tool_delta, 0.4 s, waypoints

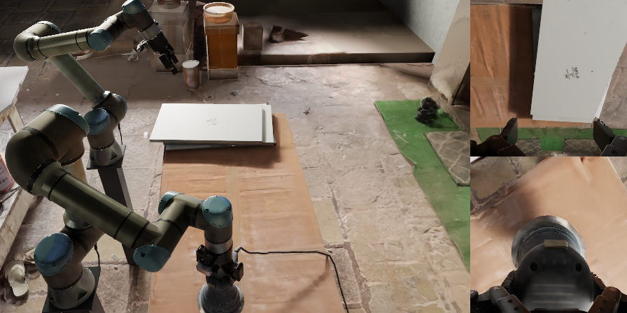R -45 1032 638, -1 100 0, -89 -1 46, 81. L -251 789 1494, 47 88 6, -8 -3 100, 88. Camera 1212, 0 65 76, 100 0 0

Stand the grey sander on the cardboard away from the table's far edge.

R560547520500500477461
